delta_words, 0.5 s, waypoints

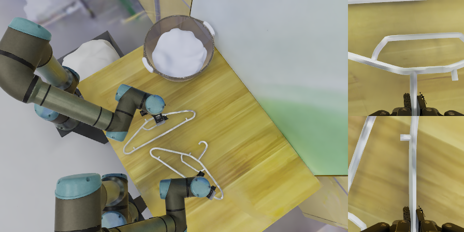R 91 1238 -49, 0 100 0, -54 0 -84, 9. L -123 1184 320, -14 97 19, -89 -4 -45, 10. Camera 1276, -1 97 23, 100 1 0

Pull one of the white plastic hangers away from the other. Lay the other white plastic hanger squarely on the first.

R right 4 down 8 near 2 tipaway 0 close 9 L right 2 up 2 near 2 tipnear 2 cw 1 tipright 1 close 10
